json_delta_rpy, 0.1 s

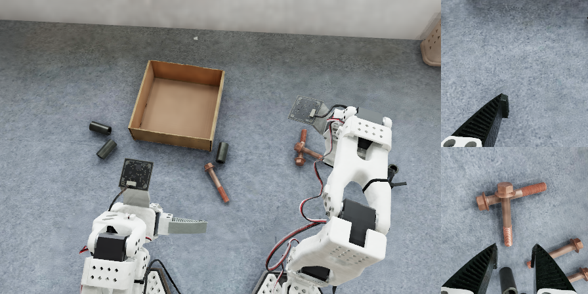R 230 -196 59, 20 -8 -98, 88 -43 21, 21. L 120 98 35, 50 -4 -86, -11 -99 -1, 114. Camera -6 -1 562, 41 -1 -91, 3 -100 2

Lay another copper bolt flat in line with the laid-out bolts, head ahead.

{"right": {"position": {"x": -0.1, "y": 1.0, "z": -0.1}, "rotation": {"roll": 0.0, "pitch": 0.5, "yaw": 1.0}, "grip": 0.20}}
